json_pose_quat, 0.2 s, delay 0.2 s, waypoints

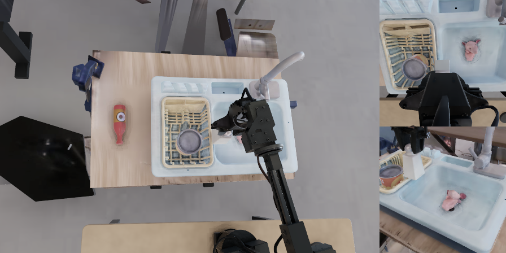R 283 53 149, 0 -1 -100, 0 -100 1, 25. Camera 141 255 759, 23 -17 -96, -1 -98 18
{"arm": {"position": [0.283, 0.053, 0.149], "rotation": [0.003, 1.000, 0.001, -0.001], "gripper": 0.025}}

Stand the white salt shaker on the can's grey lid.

{"arm": {"position": [0.273, 0.104, 0.159], "rotation": [0.005, 1.000, 0.014, 0.001], "gripper": 0.018}}
